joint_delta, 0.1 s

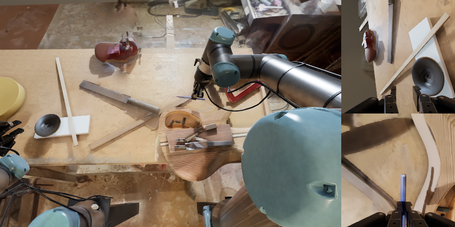R joints 91 -75 109 -117 -80 -85, 501 -124 82, -12 17 -98, -99 7 14, 8. L joints 135 -91 149 -185 -134 -48, 320 552 166, 80 -18 -57, -56 13 -82, 30. Camera 77 1 757, 45 -2 -90, -1 -100 1

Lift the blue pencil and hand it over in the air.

R581580364608591667492 L500500500500500500499
